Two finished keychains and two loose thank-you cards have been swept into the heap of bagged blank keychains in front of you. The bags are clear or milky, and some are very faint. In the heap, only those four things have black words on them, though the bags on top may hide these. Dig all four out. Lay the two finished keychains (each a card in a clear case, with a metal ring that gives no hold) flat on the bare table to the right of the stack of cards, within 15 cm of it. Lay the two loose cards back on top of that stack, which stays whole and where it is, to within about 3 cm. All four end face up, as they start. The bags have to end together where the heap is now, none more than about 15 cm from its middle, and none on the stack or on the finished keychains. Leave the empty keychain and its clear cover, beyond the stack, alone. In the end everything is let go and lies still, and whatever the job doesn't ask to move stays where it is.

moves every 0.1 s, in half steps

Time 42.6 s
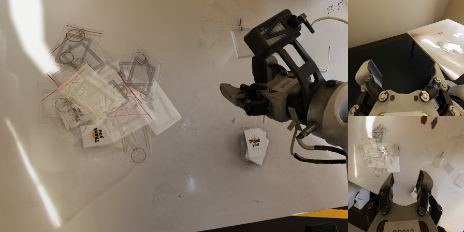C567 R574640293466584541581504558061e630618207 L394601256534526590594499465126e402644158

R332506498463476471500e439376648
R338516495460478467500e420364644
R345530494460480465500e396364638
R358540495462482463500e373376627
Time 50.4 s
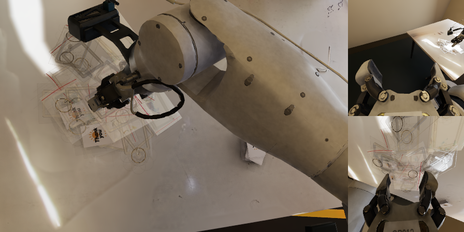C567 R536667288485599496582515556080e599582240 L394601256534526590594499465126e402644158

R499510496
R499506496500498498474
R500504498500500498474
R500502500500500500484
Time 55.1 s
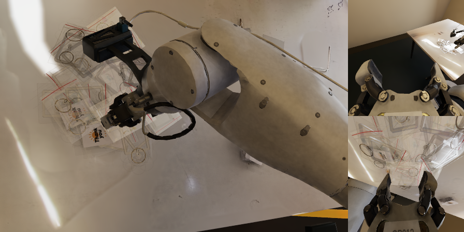C567 R541668282487599496583514554078e604581236 L394601256534526590594499465126e402644158

R500502500500500500478
R498500500500500500484
R500500500500500500485
R500500500500500500486
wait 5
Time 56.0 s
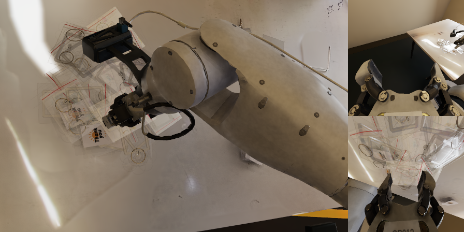C567 R541669282487599496583513554070e604581236 L394601256534526590594499465126e402644158

R504486497504486501490
R507472494507470503490
R515474485514452507490
R522484477518438508490
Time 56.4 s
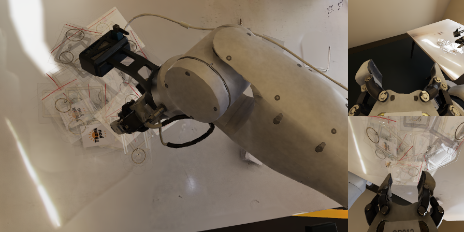C567 R544665280484599500564510576070e609579232 L394601256534526590594499465126e402644158

R526492468518436508490
R526496468518436508490
R526502466518434508490e558534455
R526508466518434508490e556544454
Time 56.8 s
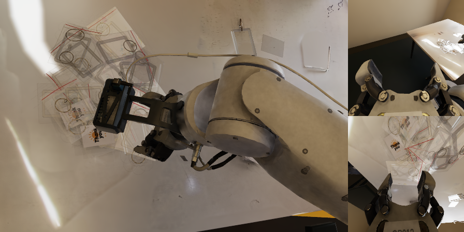C567 R550665275478597505519500598070e620582224 L394601256534526590594499465126e402644158

R515518472514446509490
R510524480510458508490
R504516489505478505514
R501506496500496502509
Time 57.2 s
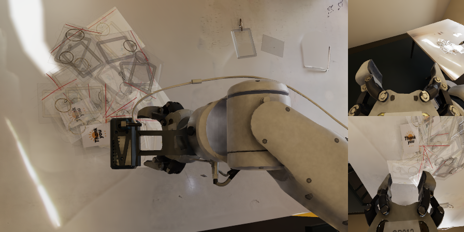C567 R552668272473596505494493600075e625587219 L394601256534526590594499465126e402644158

R498500498500500500505
hold
hold
hold
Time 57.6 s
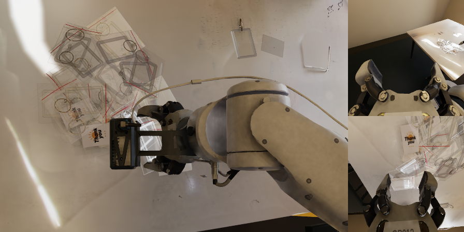C567 R552668272473596505495493600078e625587219 L394601256534526590594499465126e402644158

hold
hold
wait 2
R489484506499500496500
R476466513498500492500
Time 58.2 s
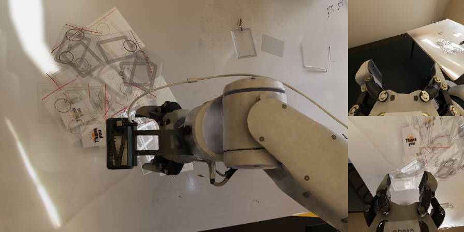C567 R550666271475597503494495600078e622586222 L394601256534526590594499465126e402644158

R443464539501500487482
R415476555500500482482
R405490553500500480489
R409500554500502482500e383496574
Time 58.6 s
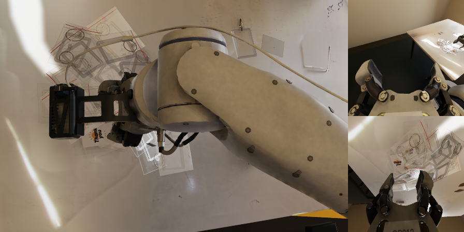C567 R534662281488599503494496600061e604578236 L394601256534526590594499465126e402644158

R433510541499502486500e409510552
R450516527498500490500
R479510515499500494500
R493504506
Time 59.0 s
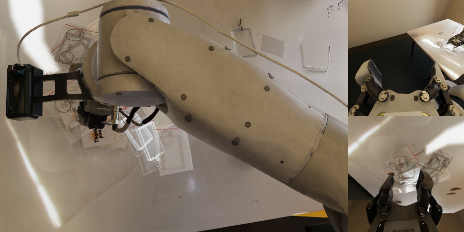C567 R525664285494600502494497600061e591580242 L394601256534526590594499465126e402644158

hold
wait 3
R500504502
R500510502502500498500
R500512500
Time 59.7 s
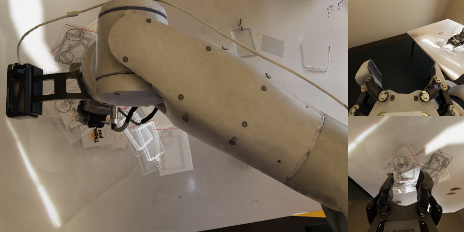C567 R526665286494600503494497600061e590580243 L394601256534526590594499465126e402644158

R500512500
R500512500
R500512500
R500514500
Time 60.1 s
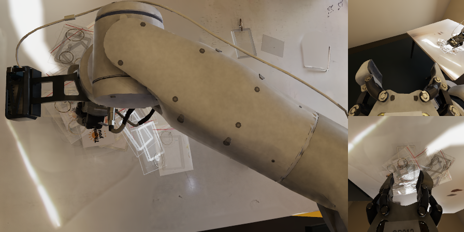C567 R525667286495600503494497600061e590581243 L394601256534526590594499465126e402644158

R500514502
R500512500
R500506500500500500474
R500504500500500500474
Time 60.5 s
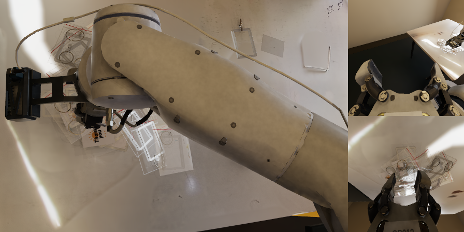C567 R525669286495600503494497600051e589582243 L394601256534526590594499465126e402644158

R500502500500500500485
R500502500500500500489
R500500500500500500489
R502500500500500500489
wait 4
R493482504498514498490
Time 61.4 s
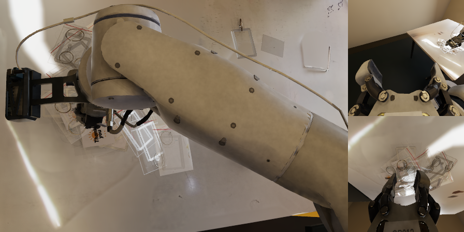C567 R525669286495600502496498600047e588582244 L394601256534526590594499465126e402644158

R486464509495530495490
R464466524494550491490
R448478533493564487490
R440496535491568486490
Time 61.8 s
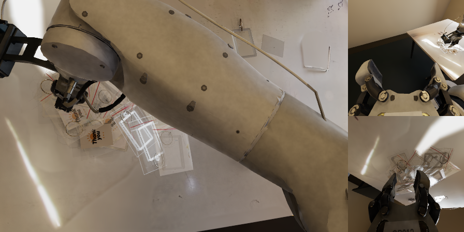C567 R518664289503600497535502594047e574582246 L394601256534526590594499465126e402644158

R438508535489570486490
R442526535489568488490e372548502
R443540532489568488490e359562489
R470544525494548489490
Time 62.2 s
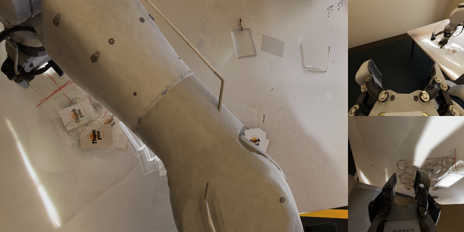C567 R505669295507599485574505567047e550591246 L394601256534526590594499465126e402644158

R490544519501528494490
R502526510499514496514
R500510500498504498509
R505500505502500498505
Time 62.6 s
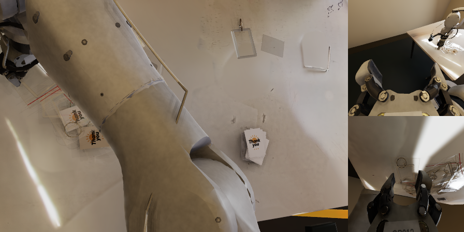C567 R505674296508598484580504559055e543595244 L394601256534526590594499465126e402644158

R503498504
hold
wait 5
R510476488514500497500
R521452475530498496500
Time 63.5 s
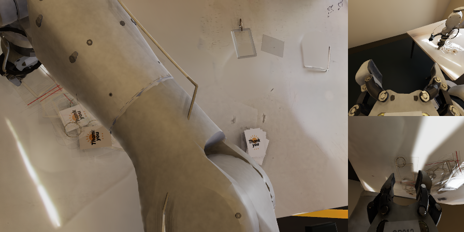C567 R505672296508599490581499559055e548588244 L394601256534526590594499465126e402644158

R551450442552496493505e619320475
R567466419562496491505e618342459
R558480425547494492500e586394462
R553492430545494493500e567430468
